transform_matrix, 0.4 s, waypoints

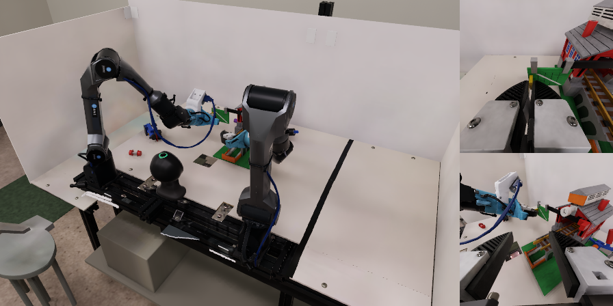R 284 -63 277, 48 84 -25, 87 -50 -1, 70. L 388 105 238, 91 3 -42, 3 -100 0, 5. Camera -543 -509 840, 71 40 -57, 49 -87 0
right matrix: 0.131 0.866 0.482 0.284 0.217 -0.500 0.839 -0.063 0.967 -0.005 -0.254 0.277; gripper: 0.070
left matrix: 0.421 0.028 0.907 0.388 0.008 -1.000 0.027 0.105 0.907 -0.005 -0.421 0.238; gripper: 0.005

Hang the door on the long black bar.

right matrix: 0.133 0.866 0.482 0.284 0.216 -0.500 0.839 -0.063 0.967 -0.008 -0.254 0.277
left matrix: 0.421 0.026 0.907 0.390 0.009 -1.000 0.025 0.093 0.907 -0.002 -0.421 0.239; gripper: 0.000
